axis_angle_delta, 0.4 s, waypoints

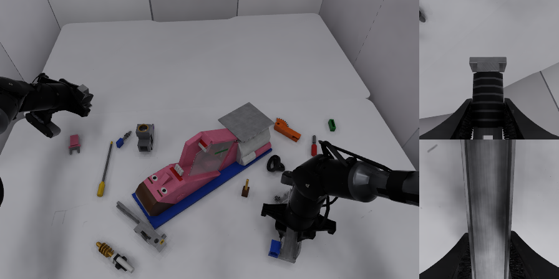R 241 -162 60, -6 1 -100, -38 -93 1, 30. L 601 316 179, 72 -34 -61, 60 74 30, 24. Camera 7 37 688, 63 -5 -77, -8 -100 0

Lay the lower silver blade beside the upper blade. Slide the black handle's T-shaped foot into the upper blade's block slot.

right position: 1.1 6.5 3.5; rotation: 0.43 -0.32 0.85 2.5; gripper: 0.0
left position: -8.7 -4.0 9.4; rotation: 0.69 -0.44 -0.58 30.2; gripper: 0.0
